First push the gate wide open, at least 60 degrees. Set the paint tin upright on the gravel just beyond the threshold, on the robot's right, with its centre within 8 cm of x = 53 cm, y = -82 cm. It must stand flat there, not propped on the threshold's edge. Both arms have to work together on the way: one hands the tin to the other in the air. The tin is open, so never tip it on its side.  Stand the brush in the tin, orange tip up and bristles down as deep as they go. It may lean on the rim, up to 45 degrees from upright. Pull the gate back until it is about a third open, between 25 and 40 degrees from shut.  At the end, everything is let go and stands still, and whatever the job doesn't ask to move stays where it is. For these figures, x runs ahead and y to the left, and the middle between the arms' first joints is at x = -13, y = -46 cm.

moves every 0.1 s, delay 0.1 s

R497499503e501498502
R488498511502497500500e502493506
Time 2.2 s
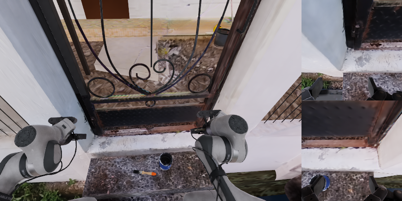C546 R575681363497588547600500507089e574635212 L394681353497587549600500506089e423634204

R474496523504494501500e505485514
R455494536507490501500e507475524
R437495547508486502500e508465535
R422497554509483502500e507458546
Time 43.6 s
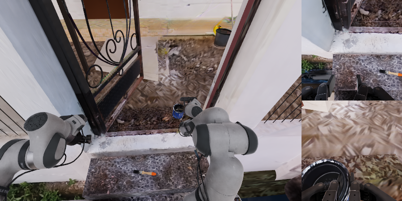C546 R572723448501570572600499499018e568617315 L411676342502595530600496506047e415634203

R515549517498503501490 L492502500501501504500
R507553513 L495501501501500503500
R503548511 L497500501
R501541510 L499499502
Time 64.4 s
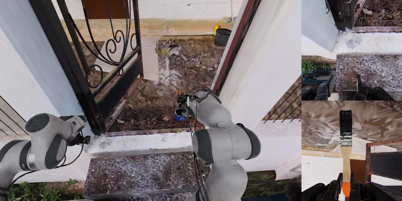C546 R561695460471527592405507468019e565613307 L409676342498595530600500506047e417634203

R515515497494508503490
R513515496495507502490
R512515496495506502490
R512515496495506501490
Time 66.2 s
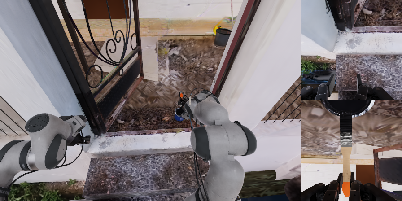C546 R567706460479533592402501478019e565616312 L409676342498595530600500506047e417634203

R501547496
R501544496503498500490
R501535496503499500490
R501528496503499500490
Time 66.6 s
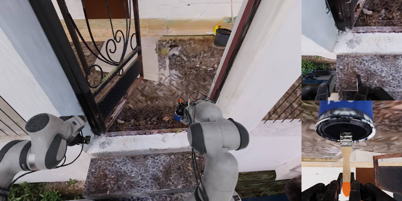C546 R567722459479533592403501478019e564620319 L409676342498595530600500506047e417634203

R501519497
R500514497503499500490
R501506497503499500490
R501501497503499500490
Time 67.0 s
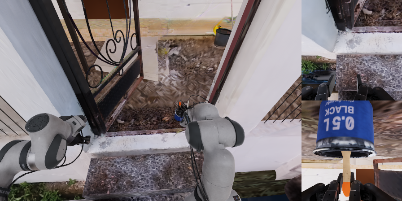C546 R567729459479533592403501478019e564622323 L409676342498595530600500506047e417634203

R501498497503499500528
R500497497503499500528
R500497497503499500528
R500498497502499500519
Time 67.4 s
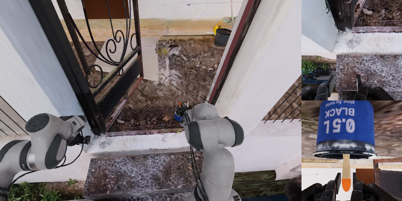C546 R567730459479532592403501478027e564623323 L409676342498595530600500506047e417634203

R499499497501499500509
R498499497
R497498498
R497498498
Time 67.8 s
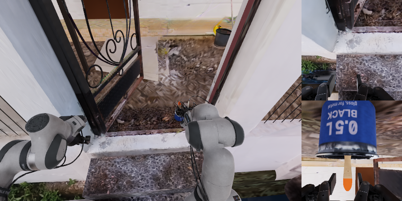C546 R567730459479531593403501477047e564623323 L409676342498595530600500506047e417634203

R497498499
R498498499
R499498499
R500498499
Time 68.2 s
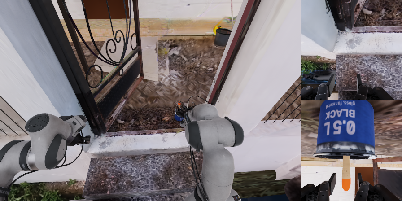C546 R567730458478531593403501477047e564623323 L409676342498595530600500506047e417634203

R503493489
R505489478
R507477467
R507466460
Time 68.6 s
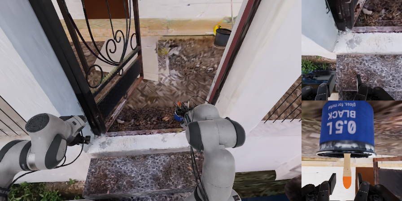C546 R567729457479531593403501477047e564622322 L409676342498595530600500506047e417634203

R506454459500499500510
R505446460499499500510
R504446464499499500512
R503448467
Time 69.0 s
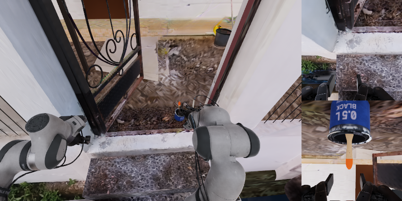C546 R570716447479530593403502478057e567614308 L409676342498595530600500506047e417634203

R502465476
R501482484
R501495492497499501500
R501503496496499501500
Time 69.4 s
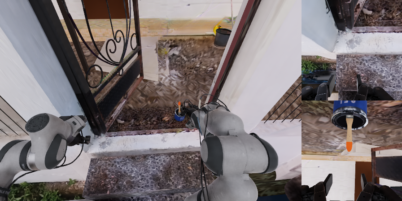C546 R571705441479528594403502477060e569609296 L409676342498595530600500506047e417634203

R501505499496500501500
R502503500497500501500
R502502501
R501500502
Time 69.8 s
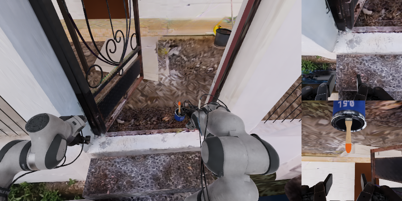C546 R571706439478530593403501477060e570609296 L409676342498595530600500506047e417634203

R501499503
R501499503
R501499503
R500500502
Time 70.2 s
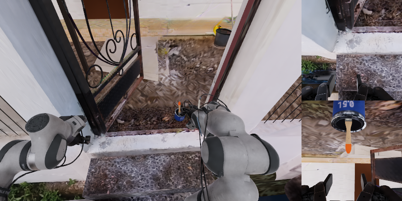C546 R571705439478531593403501477060e570609296 L409676342498595530600500506047e417634203

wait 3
R500502501
R501502501
R501502501
R501501501
hold
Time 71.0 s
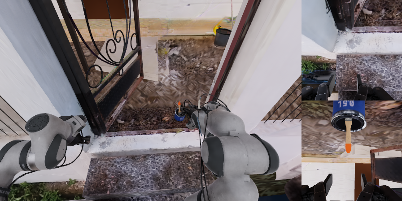C546 R571705439478531593403501477060e569609296 L409676342498595530600500506047e417634203

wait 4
R495497504501498498500e499501502
R480488516504493493500e496502507
R457475532510485484500e492504515
R427461549517476475500e487508523
R396450560524468467500e481511532
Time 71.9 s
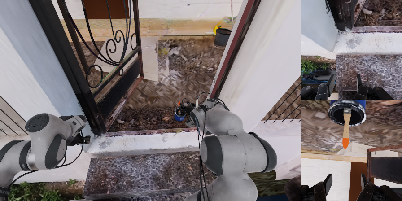C546 R565701444473528592405510469060e568609298 L409676342498595530600500506047e417634203

R417464546519475474500e484510528
R400461546523472471500e480513532
R379454543530468466500e475517535
R404462533526474474500e480514528
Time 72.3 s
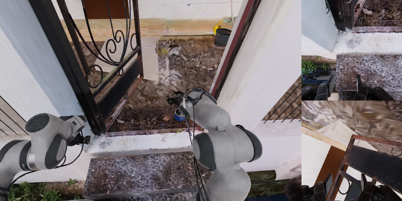C546 R536687457453519586425543449060e563612304 L409676342498595530600500506047e417634203

R382457528531471472500e474518530
R363453518538468469500e469521532
R393464512531475476500e475517525
R379462504535473477500e471521526
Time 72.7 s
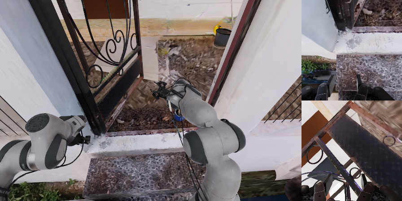C546 R500673463432510573457575449060e556616311 L409676342498595530600500506047e417634203

R373462493539472477500e469523525
R365459483543470477500e466525525
R401471487532479484500e474520519
R412475484530481487500e475520517
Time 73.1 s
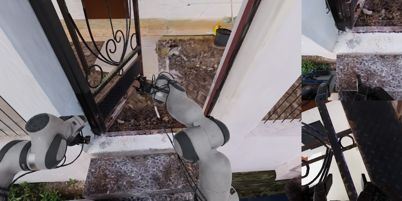C546 R463661459416504554487595472060e548621317 L409676342498595530600500506047e417634203

R429480484527484490500e479518514
R444483486523486492500e483515512
R463490491516491495500e488511508
R480495495510494498500
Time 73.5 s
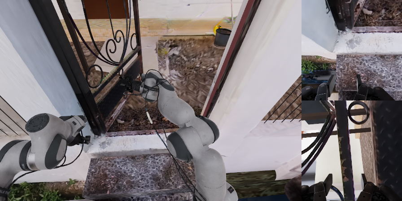C546 R444655454410502543498600491060e543625320 L409676342498595530600500506047e417634203

R490497497507496499500
R493498497506496499500
R494497496506497499500
R494497496505497499500
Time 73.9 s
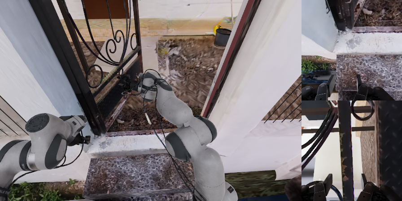C546 R440655454409502541500600496060e542626321 L409676342498595530600500506047e417634203

R495498497504497500500
R497499498503498500500
R498501499
hold
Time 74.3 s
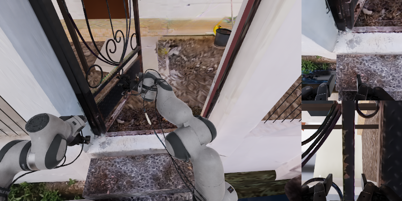C546 R439654453408500539500600499060e542627321 L409676342498595530600500506047e417634203

hold
hold
hold
hold
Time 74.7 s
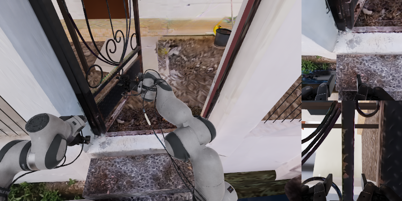C546 R439654453407500538500600500060e541627321 L409676342498595530600500506047e417634203

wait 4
R487499506
R474499512
R462499517
R456501522
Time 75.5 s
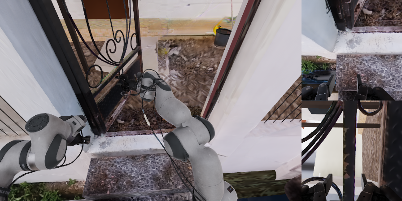C546 R436653453407500537500600502060e540629322 L409676342498595530600500506047e417634203

R460502523497502500500
R467502522497502500500
R476502520
R482501519
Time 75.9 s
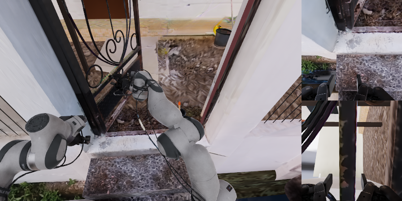C546 R424654456407499537499600501060e533636327 L409676342498595530600500506047e417634203

R489500516498502499494
R494500512498502499494
R498500509
R500500507
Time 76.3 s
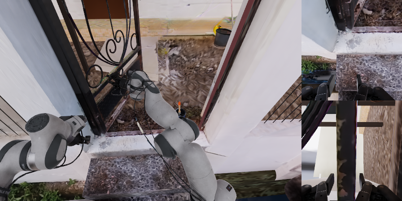C546 R420654459407498537499600501054e531641330 L409676342498595530600500506047e417634203

R501501506498501498500
R501501506498501498500
R501501505
R500501503
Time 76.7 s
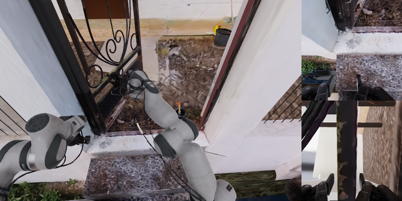C546 R420654460407500538500600501054e530642330 L409676342498595530600500506047e417634203

R500502501
hold
R500501500500500500492
R500500499500500500492
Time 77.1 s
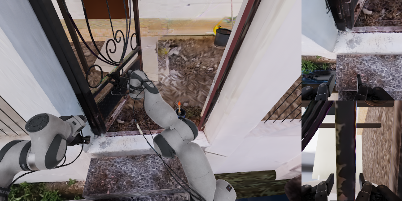C546 R420654461408500538500600500054e530643330 L409676342498595530600500506047e417634203

R500499499500500500493
hold
hold
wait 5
R501500500500500500460
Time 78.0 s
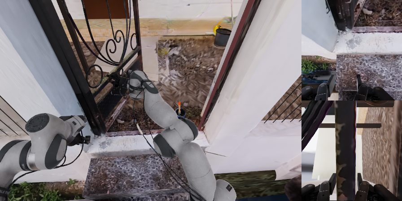C546 R420654461408500538500600500046e530643330 L409676342498595530600500506047e417634203

R501500500500500500460
R501500499500500500460
R501500499500500500465
R501500499500500500465
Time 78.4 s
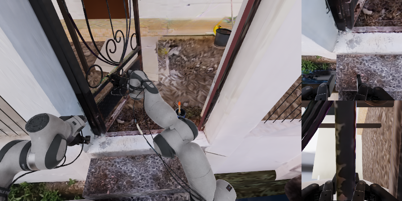C546 R420654461408500538500600500035e530643330 L409676342498595530600500506047e417634203

R501500499500500500465
R501500499
R501500499
R501500499
R501500499
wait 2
R503500499
R504500498500501500490
R506500497
R508500496500502500490
R510500495
R513500493500503500490
